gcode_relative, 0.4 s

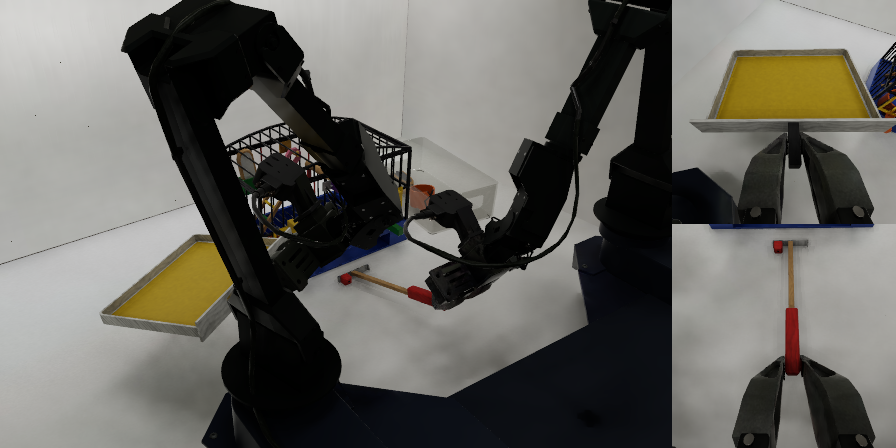R 103 -27 74, 56 3 -83, 5 -100 -1, 15. L 169 222 169, 62 39 -68, 54 -84 0, 12. Camera -485 553 668, 72 -48 -50, -56 -83 0

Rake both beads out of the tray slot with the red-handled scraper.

T1 G91 G1 X0.0 Y-0.1 Z-0.1 A0.0 B0.0 C0.0 S0.0
T2 G91 G1 X0.0 Y0.0 Z0.0 A0.0 B0.0 C0.0 S0.0
